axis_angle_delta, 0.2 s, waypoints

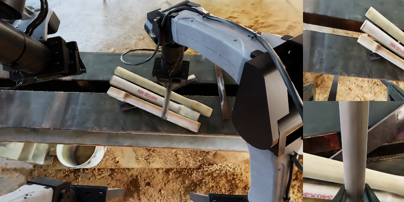R 354 -28 64, -3 -2 -100, -13 -99 2, 19. L 270 221 239, 35 -4 -93, 17 -98 10, 79. Camera 49 3 554, 44 5 -90, 5 -100 -3

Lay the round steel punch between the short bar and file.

right position: 0.6 -9.5 2.9; rotation: 0.17 -0.37 0.91 5.2; gripper: 0.3
left position: 0.5 -5.5 -4.6; rotation: -0.32 0.12 0.94 23.4; gripper: 6.4
